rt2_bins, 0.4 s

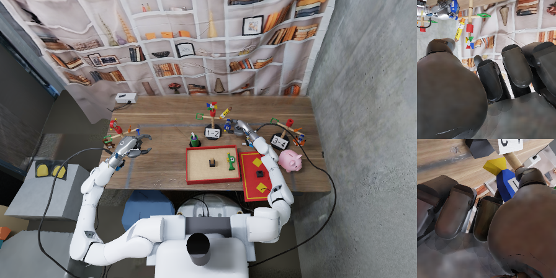R 661 -128 122, 10 87 -49, -99 14 5, 22, tips -36 -148 232, -35 -177 232, -9 -140 134, 11 -142 126, 27 -153 114. L 448 299 328, 26 -77 -58, 92 2 39, 38, tips -42 146 228, -42 193 229, -13 148 138, 9 151 137, 24 157 120. Camera -110 -33 1416, 47 2 -88, 0 -100 -2

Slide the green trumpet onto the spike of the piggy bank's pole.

0 127 123 131 128 128 128 185 128 128 128 128 128 128 128 128 128 128 128 128 128 128 128 128 119 123 135 125 124 156 128 128 128 128 128 128 128 128 128 128 128 128 128 128 128
